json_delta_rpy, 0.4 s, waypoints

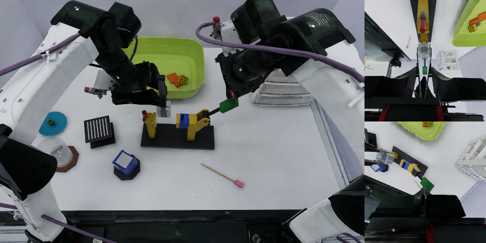R 319 -128 274, 43 22 -87, 46 -89 0, 0. L 328 49 245, -1 -38 -93, 100 -6 2, 42. Camera -3 6 704, 49 -3 -87, -1 -100 3

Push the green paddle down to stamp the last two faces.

{"right": {"position": {"x": -0.3, "y": -0.7, "z": -0.1}, "rotation": {"roll": -0.1, "pitch": 0.0, "yaw": 0.0}}, "left": {"position": {"x": 3.1, "y": -5.2, "z": -12.0}, "rotation": {"roll": 1.5, "pitch": 1.2, "yaw": 0.8}, "grip": 0.00}}
